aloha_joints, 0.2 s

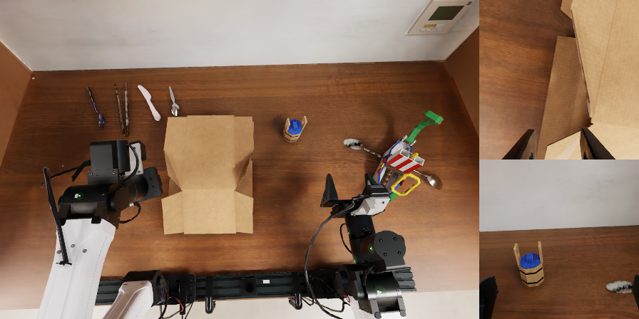R joints 3 1 2 -5 3 1, 243 -243 193, 100 0 -7, 0 -100 -2, 93. L joints 1 63 55 -56 5 -12, 259 242 171, 41 -8 -91, 18 -97 17, 30. Camera 67 31 793, 36 -2 -93, -3 -100 0
[0.014, 1.100, 0.954, -0.978, 0.088, -0.206, 0.33, 0.052, 0.020, 0.036, -0.081, 0.047, 0.019, 1.00]

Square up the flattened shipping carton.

[0.041, 1.285, 1.134, -1.114, 0.175, -0.249, 0.32, 0.052, 0.020, 0.036, -0.081, 0.047, 0.019, 1.00]
